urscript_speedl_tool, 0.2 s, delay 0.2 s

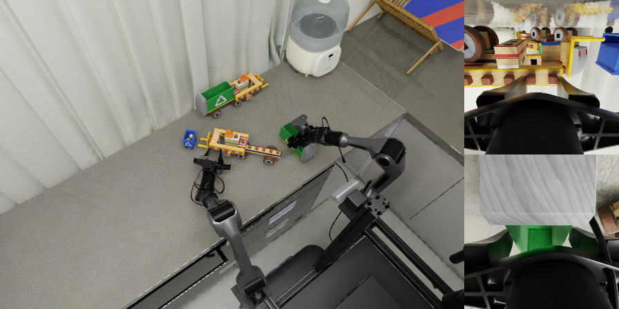R 295 1224 847, -35 79 51, -83 0 -56, 77. L -75 1227 769, 22 0 98, -98 1 22, 44. Camera 1302, 0 85 52, 100 0 0

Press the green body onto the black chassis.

speedl(in_tool([-0.001, 0.002, 0.001, 0.00, 0.00, 0.00]), a=5) # right
rq_move(22) # right
speedl(in_tool([0.000, 0.000, 0.000, 0.00, 0.00, 0.00]), a=5) # left
rq_move(255) # left
